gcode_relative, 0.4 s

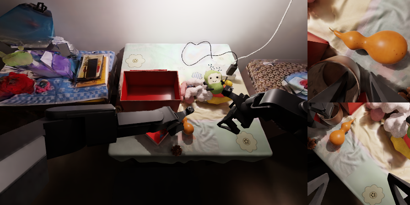R 434 -259 171, 21 26 -94, 75 -66 -1, 99. L 446 -79 33, 16 -31 -94, -89 -45 0, 36. Base. Camera 219 26 653, 50 -1 -87, 0 -100 1

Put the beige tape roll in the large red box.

T1 G91 G1 X0.0 Y0.0 Z0.0 A0.0 B0.0 C0.0 S99.7
T2 G91 G1 X-0.2 Y-0.7 Z0.1 A0.0 B0.0 C0.0 S16.9
